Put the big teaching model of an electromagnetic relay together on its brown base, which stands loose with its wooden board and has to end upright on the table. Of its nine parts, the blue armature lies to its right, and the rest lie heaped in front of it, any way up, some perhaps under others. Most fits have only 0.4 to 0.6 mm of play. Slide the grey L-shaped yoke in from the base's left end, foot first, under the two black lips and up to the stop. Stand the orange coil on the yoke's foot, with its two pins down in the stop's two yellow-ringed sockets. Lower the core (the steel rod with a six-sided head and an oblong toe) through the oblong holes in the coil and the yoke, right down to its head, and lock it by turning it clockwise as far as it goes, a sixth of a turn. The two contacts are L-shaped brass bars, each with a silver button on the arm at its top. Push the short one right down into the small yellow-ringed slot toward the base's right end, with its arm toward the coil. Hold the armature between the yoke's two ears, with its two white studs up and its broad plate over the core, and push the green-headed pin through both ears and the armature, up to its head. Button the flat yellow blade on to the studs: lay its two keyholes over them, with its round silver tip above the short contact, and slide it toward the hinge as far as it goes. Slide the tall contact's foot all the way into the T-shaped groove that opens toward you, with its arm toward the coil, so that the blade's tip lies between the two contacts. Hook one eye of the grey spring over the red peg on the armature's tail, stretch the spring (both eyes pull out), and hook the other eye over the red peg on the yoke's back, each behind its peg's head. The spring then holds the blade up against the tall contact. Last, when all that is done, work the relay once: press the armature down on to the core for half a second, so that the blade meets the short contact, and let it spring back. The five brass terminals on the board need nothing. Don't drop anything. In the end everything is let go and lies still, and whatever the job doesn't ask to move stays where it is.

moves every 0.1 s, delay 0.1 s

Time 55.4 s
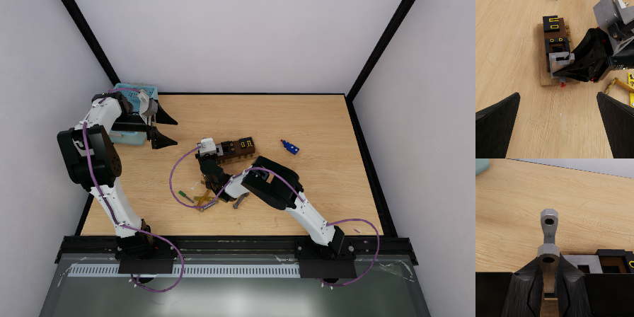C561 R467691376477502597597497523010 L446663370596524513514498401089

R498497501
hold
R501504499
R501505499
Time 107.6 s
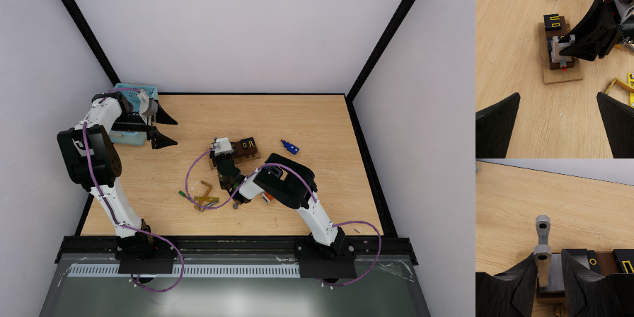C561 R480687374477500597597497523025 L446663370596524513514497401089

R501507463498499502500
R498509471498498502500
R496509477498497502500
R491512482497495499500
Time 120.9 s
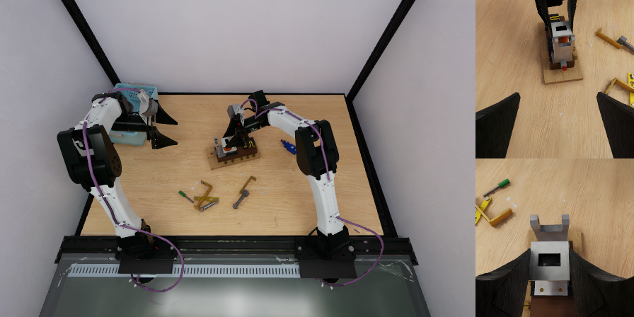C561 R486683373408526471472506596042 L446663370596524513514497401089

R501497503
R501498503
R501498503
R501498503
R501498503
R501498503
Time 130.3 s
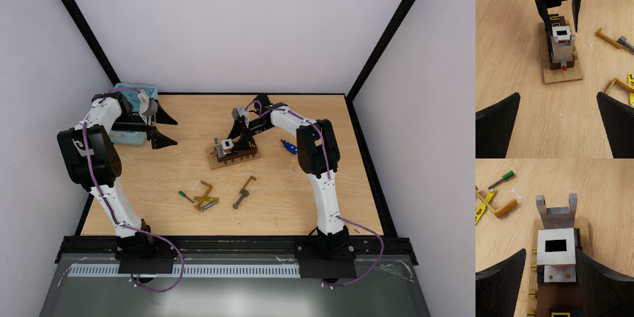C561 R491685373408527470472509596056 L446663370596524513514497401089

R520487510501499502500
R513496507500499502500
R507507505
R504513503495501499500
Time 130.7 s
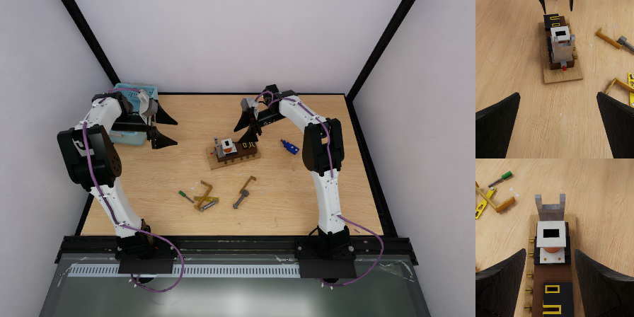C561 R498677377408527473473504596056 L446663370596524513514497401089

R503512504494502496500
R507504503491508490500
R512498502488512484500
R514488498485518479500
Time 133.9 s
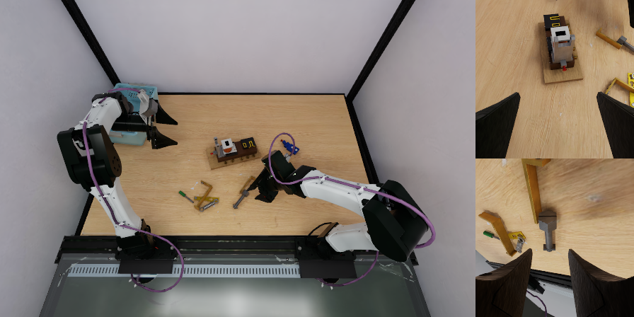C561 R514697327461587529569549447042 L446663370596524513514497401089

R497502506503500499500
R498499504
R498498503
R499498501
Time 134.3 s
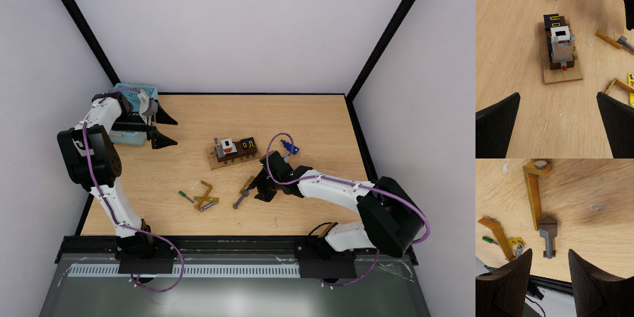C561 R514699328462587531569549447042 L446663370596524513514497401089

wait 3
R497499502501500501500
R495499504502500502500
R491504507502500502500
R488510509502500503500
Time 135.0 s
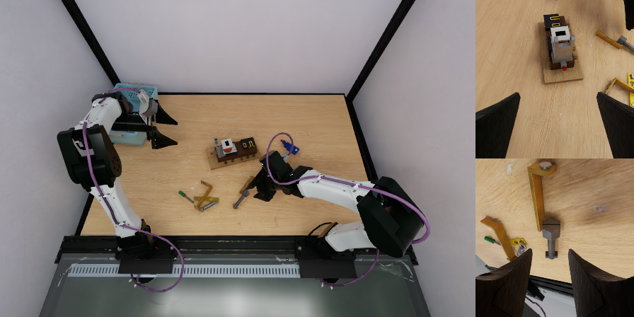C561 R513698329461586533569551448042 L446663370596524513514497401089

R489517508
R490519507500500501500
R493516504
R496515501499501500500
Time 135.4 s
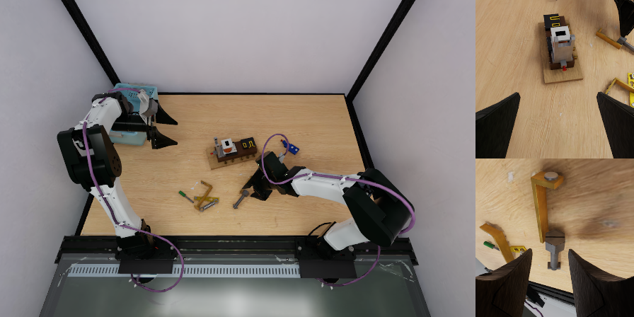C561 R510703331461586533569551449042 L446663370596524513514497401089

R498510500
R500507499
R501506498
R502506497
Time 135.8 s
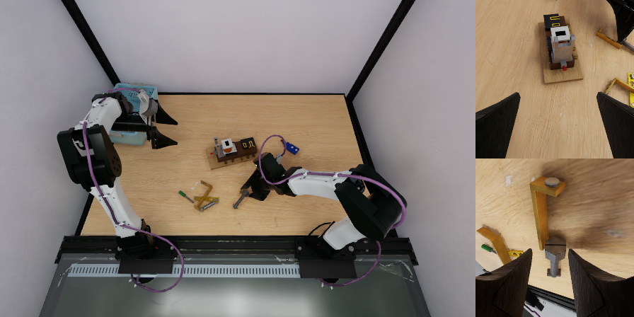C561 R509705332460586533569552450042 L446663370596524513514497401089

R503506497
R503506497498501499500
R503506497498502499500
R503505497498501499500
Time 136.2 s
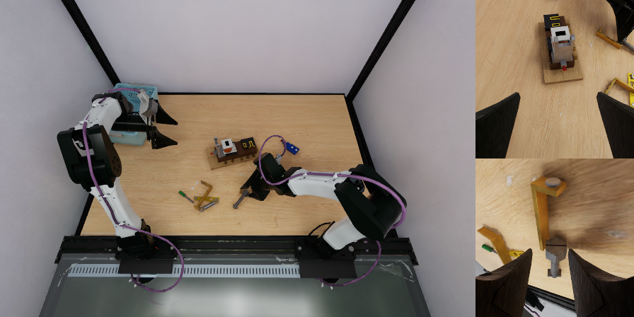C561 R509705332460586533569552450042 L446663370596524513514497401089

R502503498498501499469
R501501499499501499469
R500500499499500500478
R500500499499500500487
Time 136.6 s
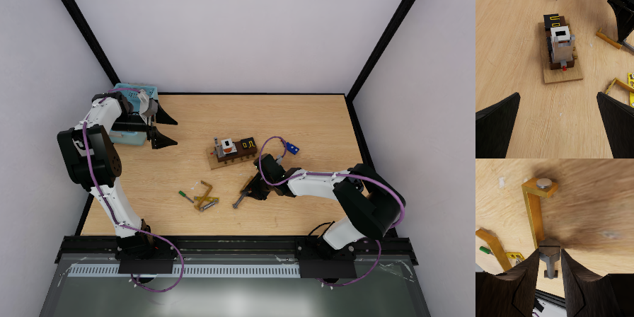C561 R509706331461586533569551448024 L446663370596524513514497401089

R500500499500500499487
R500500499500500499487
R501499499
R502498499
R505493496499500499490
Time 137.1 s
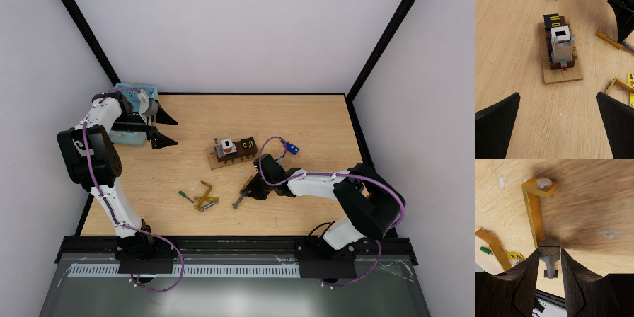C561 R509707331461586533569551448024 L446663370596524513514497401089

R507487493497500498490
R507477493497500497490
R504467496
R496462505502499502490
R490461511505499505490
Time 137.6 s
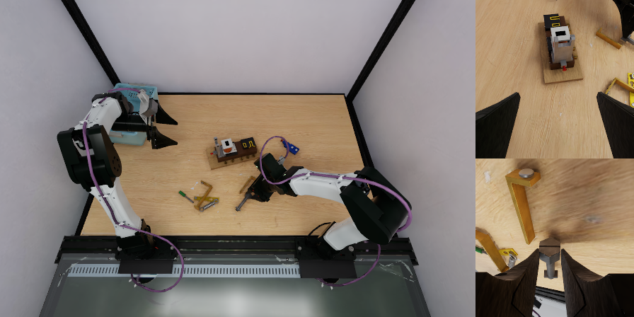C561 R512704328466590529571545445024 L446663370596524513514497401089

R491471509505499505490
R493480507503499504490
R494483506503499504490
R493483506504499504490
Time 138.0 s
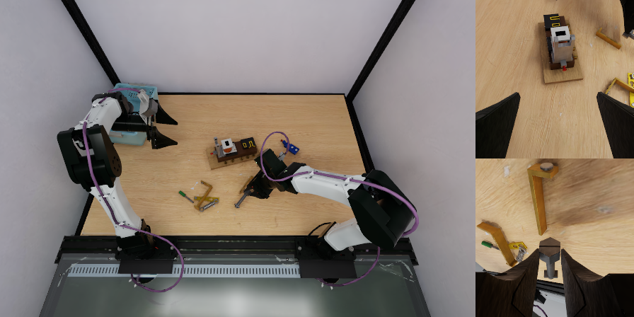C561 R511700329465589529571545446024 L446663370596524513514497401089

R493482507504499505490
R492482508504499505490
R493483507504499504490
R494486506503499504490
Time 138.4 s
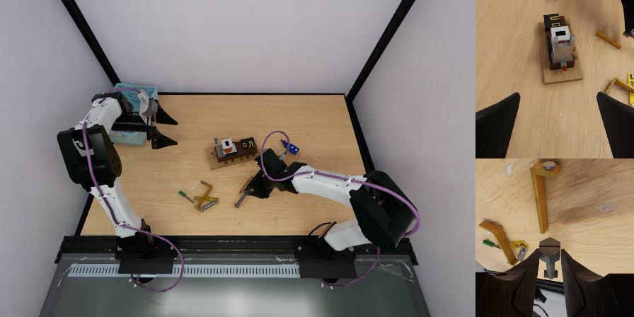C561 R511698330464588530570547446024 L446663370596524513514497401089

R497493503
hold
hold
hold
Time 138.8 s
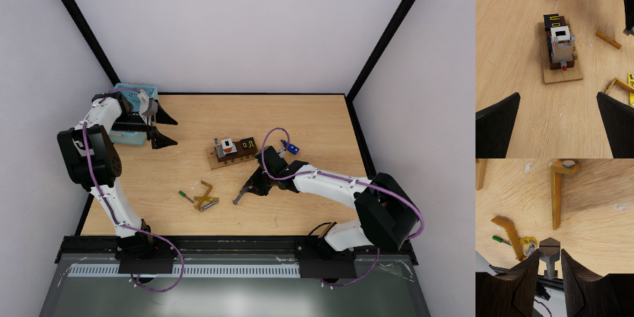C561 R509695331462586533569550448024 L446663370596524513514497401089

R500502499
R500502499
R501502500
R501502500
R501502500
R500502500
hold
R496495504502499502490
R491487508503497505490
R479471519508492511490
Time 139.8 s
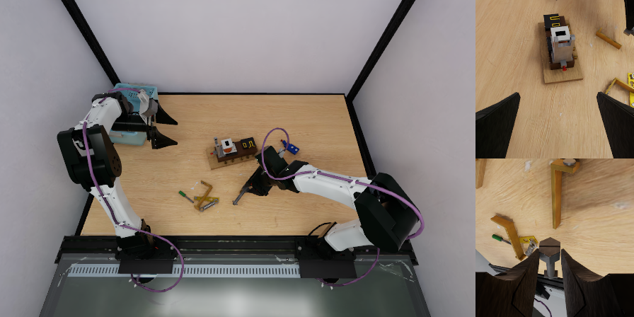C561 R509695331461586532570550449024 L446663370596524513514497401089

R468455530514488517490
R459438543521483522490
R456430549526480524490
R461427552530477523490
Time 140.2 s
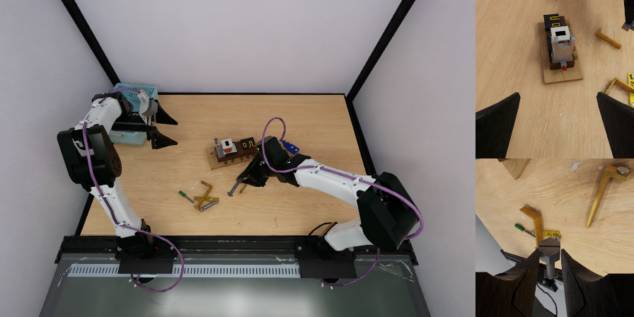C561 R503684338447577536566564461024 L446663370596524513514497401089

R465426553534474522490
R474427553539471520490
R480429553544470518490
R488437549548469515490
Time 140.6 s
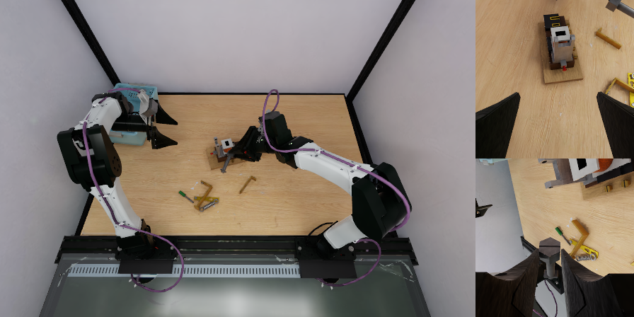C561 R495668353429557541558581489024 L446663370596524513514497401089

R493445546550468513490
R497456540551467511490
R499464535552467509490
R499474526551467509490
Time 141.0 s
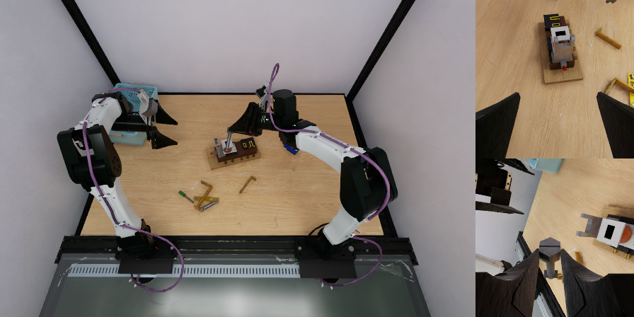C561 R495654371412529536543581540024 L446663370596524513514497401089

R499480518551467508490
R497487509549467509490
R496491504548468509490
R492495497545468509490
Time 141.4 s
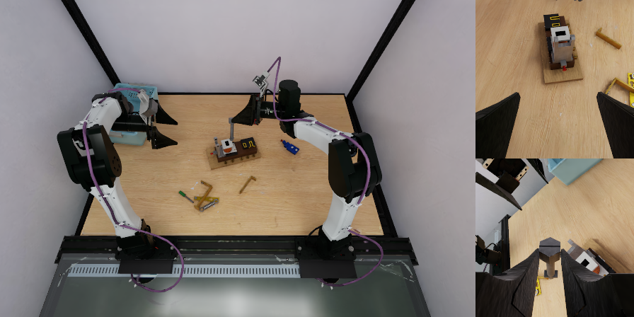C561 R495652379402511518521559578024 L446663370596524513514497401089

R490498491543469509490
R489501487540470509490
R490504485537472509490
R490508486531476508490
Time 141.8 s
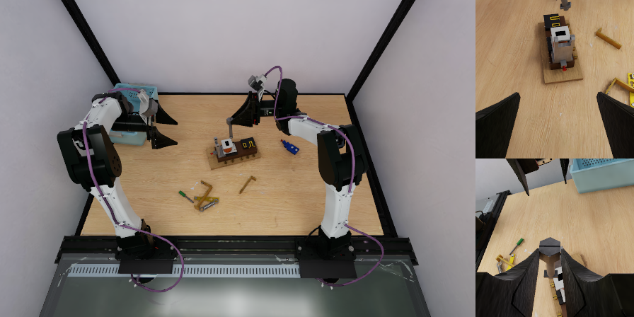C561 R493654379400501493493528596024 L446663370596524513514497401089

R489511487526479506490
R489513489518485504490
R488515491512489503490
R490515494507494502490
